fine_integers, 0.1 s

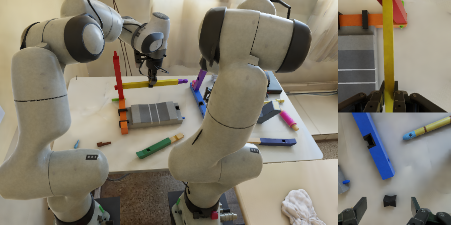R 418 -366 113, -6 12 -99, -27 -96 -10, 74. L 581 -74 131, 1 11 -99, 100 6 1, 15. Camera -317 -1 922, 66 -13 -74, -12 -99 7
41789,-36594,11254,-30008,4034,1113,7434,58112,-7447,13088,-21089,-22320,-1252,1513

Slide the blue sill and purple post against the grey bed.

42580,-36456,9311,-30840,1053,752,7378,58112,-7447,13088,-21097,-22315,-1242,7
